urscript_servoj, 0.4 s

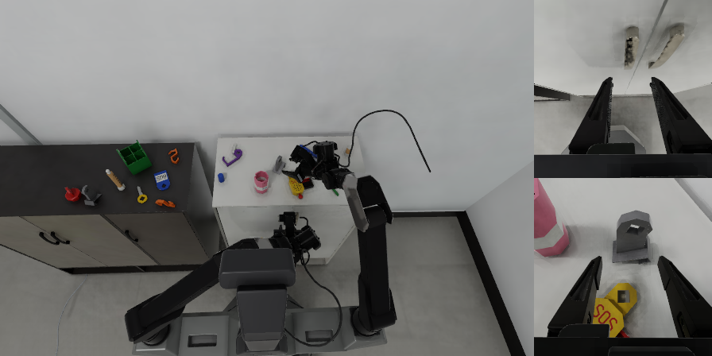R joints 13 130 -85 -9 33 -31, 509 -115 63, 50 70 -51, 84 -54 9, 58. L joints -66 153 -104 12 44 -52, 321 -104 -73, 75 -2 -66, -3 -100 0, 37. Camera -81 -7 958, 52 -3 -86, -4 -100 1
servoj([0.2278, 2.2729, -1.4815, -0.1621, 0.5778, -0.5498]) # right
rq_move(116) # right
servoj([-1.1507, 2.6633, -1.8119, 0.2120, 0.7746, -0.9104]) # left
rq_move(166) # left

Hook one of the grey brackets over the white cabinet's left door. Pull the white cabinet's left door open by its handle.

rq_move(119) # right
servoj([-1.1430, 2.6908, -1.8431, 0.2118, 0.7785, -0.9026]) # left
rq_move(168) # left
